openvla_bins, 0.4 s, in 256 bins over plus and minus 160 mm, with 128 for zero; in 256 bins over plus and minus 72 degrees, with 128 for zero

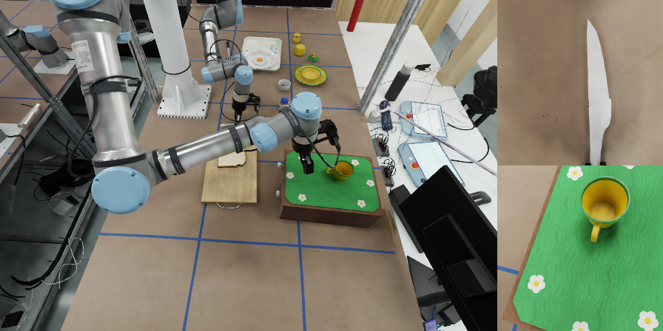R 195 -14 915, 17 46 87, 19 85 -49, 87. L -64 -227 1358, -15 56 81, 0 82 -57, 11. Camera 1003, 0 -57 -82

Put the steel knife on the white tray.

128 128 128 128 128 128 254 128 128 127 128 128 128 0
